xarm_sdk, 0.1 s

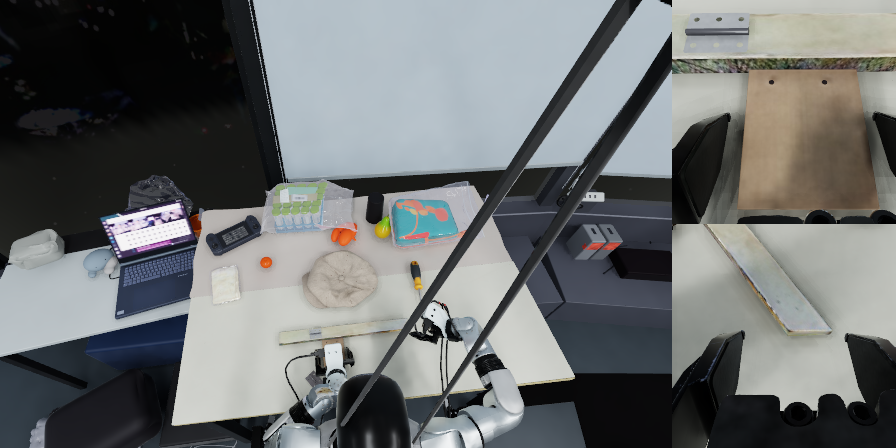R 323 -176 81, 34 66 -67, 88 -47 -1, 59. L 266 78 13, 80 9 -59, 12 -99 0, 80. Camera -58 54 1034, 63 1 -77, 0 -100 -2
right.set_servo_cartesian([322.8, -175.7, 81.2, -179.1, -47.9, 61.1])
right.set_gripper_position(619)
left.set_servo_cartesian([266.0, 78.4, 12.8, -180.0, -53.9, 6.7])
left.set_gripper_position(837)

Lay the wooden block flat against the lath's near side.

right.set_servo_cartesian([322.6, -175.8, 80.9, -179.0, -47.9, 61.2])
right.set_gripper_position(629)
left.set_servo_cartesian([265.7, 78.1, 18.0, -179.9, -53.6, 6.5])
left.set_gripper_position(848)
